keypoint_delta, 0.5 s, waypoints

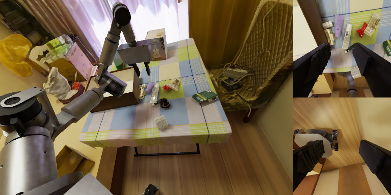R 480 597 -118, -17 95 -25, 86 2 -51, 72. L -132 413 534, 1 100 1, 99 0 -16, 47. Base. Head 35 55. Camera 596, -21 74 64, 96 27 0

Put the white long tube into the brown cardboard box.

R500500500 L529591495494501494506500504 B500500499 E499500
